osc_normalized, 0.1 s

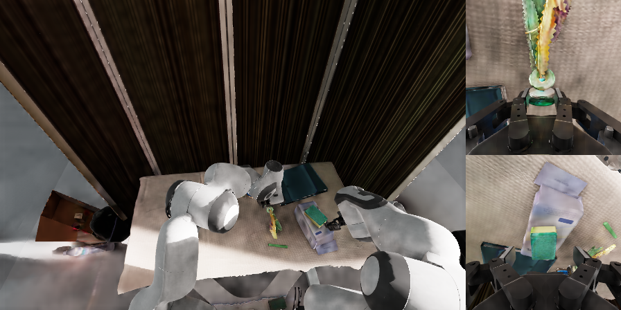R 367 -365 165, 38 27 -88, -58 82 0, 85. L 515 -104 54, 2 -1 -100, -21 98 -1, 37. Camera -104 66 1131, 67 0 -74, -2 -100 -2

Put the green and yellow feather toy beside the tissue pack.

[0.000, 0.000, 0.000, 0.000, 0.000, 0.000, -1.00, 0.001, 0.000, -0.027, 0.000, 0.000, 0.000, 1.00]
